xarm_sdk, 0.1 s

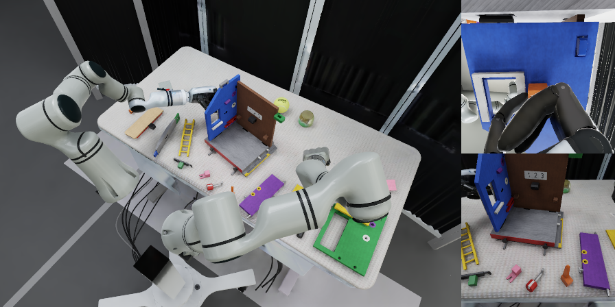R 420 -287 97, -27 -6 -96, 86 43 -27, 37, tips -17 94 114, -33 125 135, -29 87 77, -41 86 60, -60 81 54. L 472 121 132, -15 -99 2, 99 -15 3, 26, tips 16 94 111, 41 116 138, 36 84 80, 48 85 63, 64 81 53. Camera -136 -338 976, 46 31 -83, 57 -82 0
right.set_servo_cartesian([420.2, -286.9, 97.3, -164.1, -3.8, 115.6])
right.set_gripper_position(306)
right.move_thumb(-17.5, 93.8, 114.0)
right.move_index(-32.7, 125.4, 135.1)
right.move_middle(-28.6, 86.8, 77.3)
right.move_ring(-40.9, 86.2, 60.0)
right.move_little(-59.8, 80.8, 54.3)
left.set_servo_cartesian([471.9, 121.4, 132.0, 50.5, 87.9, -48.3])
left.set_gripper_position(213)
left.move_thumb(16.4, 94.5, 111.0)
left.move_index(41.4, 115.7, 137.6)
left.move_middle(35.6, 84.5, 80.5)
left.move_ring(48.5, 85.2, 63.2)
left.move_little(64.0, 80.8, 53.0)

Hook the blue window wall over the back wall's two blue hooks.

right.set_servo_cartesian([420.2, -286.7, 97.2, -164.1, -3.8, 115.6])
right.set_gripper_position(348)
right.move_thumb(-17.3, 94.1, 113.6)
right.move_index(-32.7, 124.8, 135.0)
left.set_servo_cartesian([474.3, 124.4, 132.8, 52.6, 88.3, -45.6])
left.set_gripper_position(0)
left.move_thumb(16.4, 94.4, 111.2)
left.move_index(41.3, 114.8, 137.3)
